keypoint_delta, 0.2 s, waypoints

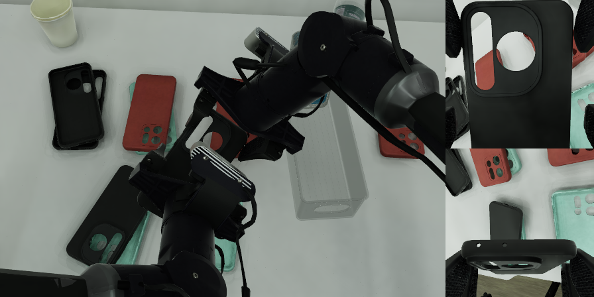R -3 517 322, -52 85 8, 80 52 -31, 78. L -41 553 283, -2 53 85, 80 51 -31, 98. Camera 691, 0 86 50, 100 0 0

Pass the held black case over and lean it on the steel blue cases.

R500500500508506497492495503 L501484484495508495488503496
